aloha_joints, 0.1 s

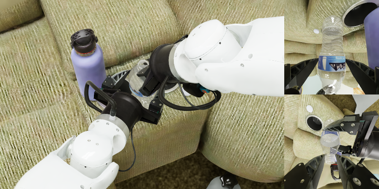R joints -11 -50 -29 -90 -90 -18 12, 493 -76 222, 44 38 -81, -66 75 0, 31. L joints 65 -74 -23 -62 142 6 -11, 494 -77 150, 75 -54 -38, 58 81 -1, 78. Camera 84 13 1014, 40 -8 -91, -21 -98 0
[1.138, -1.292, -0.407, -1.084, 2.475, 0.097, -0.200, 0.97, -0.184, -0.869, -0.499, -1.575, -1.564, -0.319, 0.201, 0.38]

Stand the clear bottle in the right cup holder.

[1.172, -1.227, -0.408, -1.191, 2.473, 0.071, -0.235, 1.00, -0.185, -0.871, -0.485, -1.527, -1.527, -0.325, 0.193, 0.00]
